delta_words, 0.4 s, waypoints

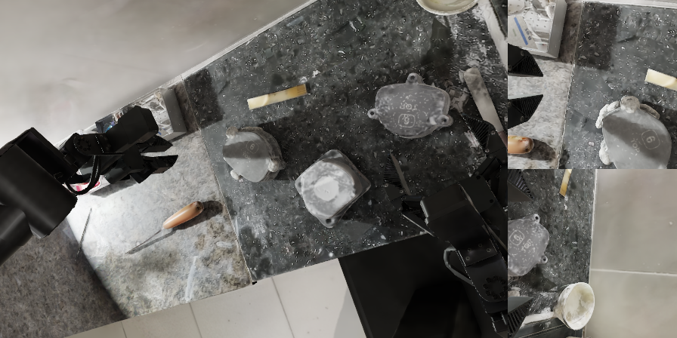R -85 686 3, -42 54 72, 87 2 49, 103. L -578 744 -42, 0 100 0, 51 0 -86, 21. Camera 851, -46 89 -8, 89 46 0

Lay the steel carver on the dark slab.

L left 139 near 85 ccw 14
